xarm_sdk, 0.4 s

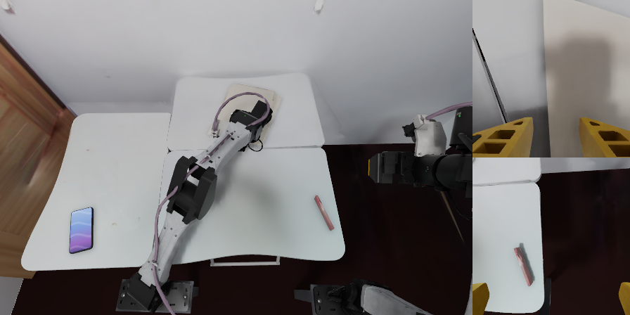R 274 -317 304, 48 -1 -88, 0 -100 1, 94. L 516 66 34, 44 32 -84, 89 -26 37, 33. Camera 29 35 802, 47 2 -88, 3 -100 -1
right.set_servo_cartesian([273.9, -316.7, 304.4, 179.5, -28.6, 0.4])
right.set_gripper_position(850)
left.set_servo_cartesian([515.8, 66.0, 33.8, 156.0, -23.4, 83.9])
left.set_gripper_position(298)

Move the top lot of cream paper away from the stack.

right.set_servo_cartesian([273.9, -316.7, 304.6, 179.5, -28.7, 0.4])
left.set_servo_cartesian([512.5, 69.0, 28.1, 156.6, -23.9, 83.8])
left.set_gripper_position(284)
